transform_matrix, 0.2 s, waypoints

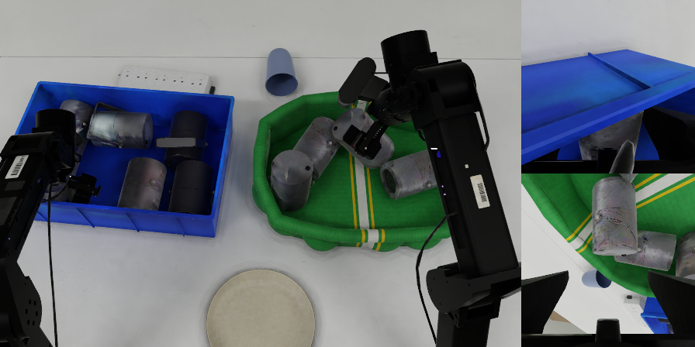R 474 -187 196, 50 14 -86, -75 57 -34, 88. L 405 420 48, 22 45 -86, 9 87 48, 76. Camera -33 -5 862, 50 1 -86, 1 -100 -1
right matrix: -0.442 -0.747 0.497 0.474 -0.809 0.571 0.139 -0.187 -0.387 -0.340 -0.857 0.196; gripper: 0.088
left matrix: -0.972 0.091 0.217 0.405 0.183 0.872 0.455 0.420 -0.147 0.482 -0.864 0.048; gripper: 0.076

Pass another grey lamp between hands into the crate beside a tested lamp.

right matrix: -0.451 -0.754 0.478 0.473 -0.818 0.563 0.117 -0.190 -0.357 -0.338 -0.871 0.189
left matrix: -0.972 0.089 0.218 0.406 0.184 0.865 0.467 0.423 -0.147 0.494 -0.857 0.047; gripper: 0.035
